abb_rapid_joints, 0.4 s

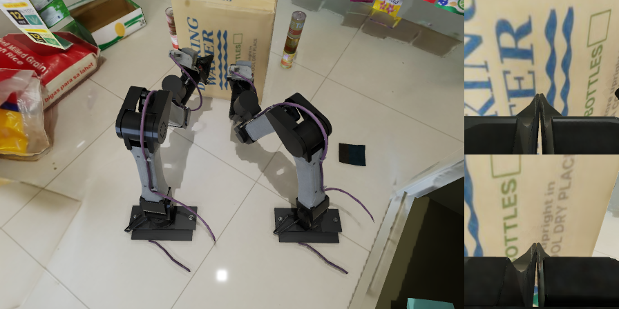R joints 38 116 53 86 42 -21, 461 -24 210, 95 -10 28, -14 -99 10, 0. L joints -8 111 46 86 22 -10, 485 94 225, 81 -49 34, -52 -85 3, 0. Camera -199 28 856, 45 -1 -89, 1 -100 2
T_ROB_R: MoveAbsJ [38.4,115.9,52.7,85.8,42.3,-21.3], vmax, fine, tool0;
T_ROB_R: g_MoveTo 0.0;
T_ROB_L: MoveAbsJ [-7.7,110.7,46.1,85.7,21.8,-9.9], vmax, fine, tool0;
T_ROB_L: g_MoveTo 0.0;

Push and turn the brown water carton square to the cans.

T_ROB_R: MoveAbsJ [34.6,110.1,47.9,85.8,42.4,-19.2], vmax, fine, tool0;
T_ROB_L: MoveAbsJ [-12.6,110.3,46.5,85.7,15.7,-6.8], vmax, fine, tool0;
